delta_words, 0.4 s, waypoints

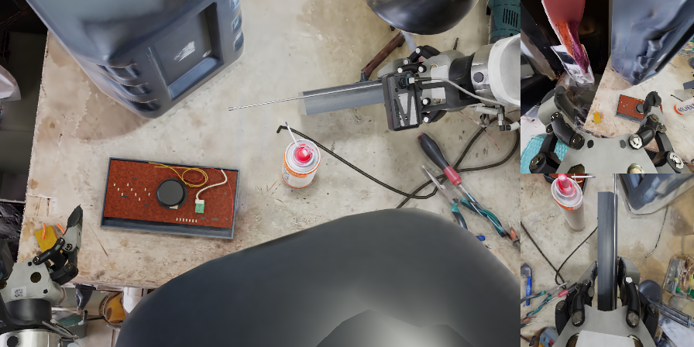R 180 912 281, -67 74 11, -16 -28 95, 36. L -285 814 93, -17 27 95, 98 -2 18, 120. Camera 1079, 0 98 18, 100 0 0

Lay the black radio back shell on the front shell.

R left 87 up 62 near 38 tipaway 26 tipright 2 close 36
